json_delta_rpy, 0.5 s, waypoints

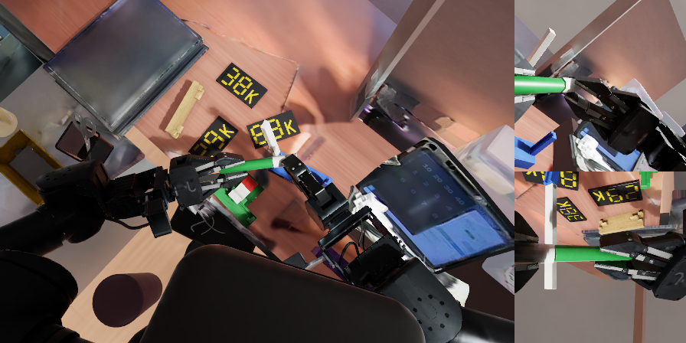R 309 10 206, 59 76 -27, 13 24 96, 20. L 282 108 183, 56 -83 -4, -66 -42 -62, 19. Camera 154 28 853, 19 6 -98, 31 -95 0

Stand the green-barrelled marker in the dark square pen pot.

{"right": {"position": {"x": 0.4, "y": -0.1, "z": 0.4}, "grip": 0.00}, "left": {"position": {"x": -14.2, "y": 32.2, "z": -7.2}, "rotation": {"roll": 0.1, "pitch": 0.0, "yaw": 0.1}, "grip": 0.00}}
